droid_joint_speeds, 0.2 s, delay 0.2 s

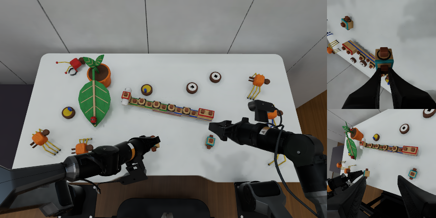R joints 3 46 -39 34 59 -3, 181 -179 260, 43 55 -72, 11 -82 -56, 61. L joints -65 81 -33 46 20 58, 173 45 132, 45 -43 -78, -15 83 -54, 13. Camera -1 -1 854, 38 -1 -93, -2 -100 1

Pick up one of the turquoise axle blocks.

[-0.02, 0.10, 0.01, 0.49, 0.22, 0.10, 0.38, 0.21, -0.30, 0.13, -0.17, -0.49, -0.10, 1.00]
